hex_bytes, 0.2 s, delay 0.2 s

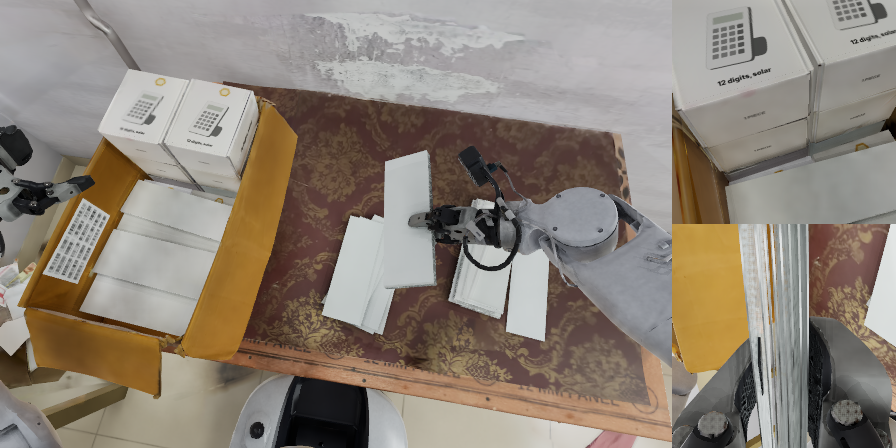R 141 592 217, -76 59 26, 59 80 -12, 16. L -413 464 280, 50 26 83, 85 2 -52, 120. Camera 849, 0 94 34, 100 0 0

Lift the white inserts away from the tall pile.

7A86A086C9AC7A080CFFF800800800800800800000
